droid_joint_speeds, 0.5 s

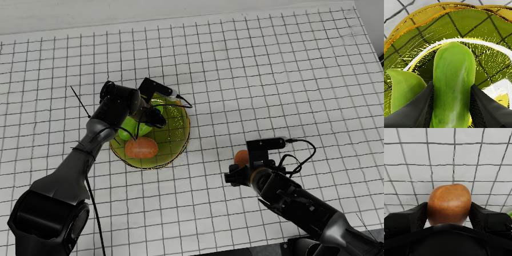R joints 39 79 -42 -18 44 51, 239 -165 94, 37 -1 -93, 0 100 -1, 63. L joints -23 123 -99 -4 56 13, 437 89 53, 19 -12 -97, -57 -82 0, 36. Camera 145 -3 751, 32 -4 -95, -13 -99 0

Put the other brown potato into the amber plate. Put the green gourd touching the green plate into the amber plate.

[0.00, 0.00, 0.00, 0.00, 0.00, 0.00, 0.66, 0.00, 0.00, 0.00, 0.00, 0.00, 0.00, 0.84]
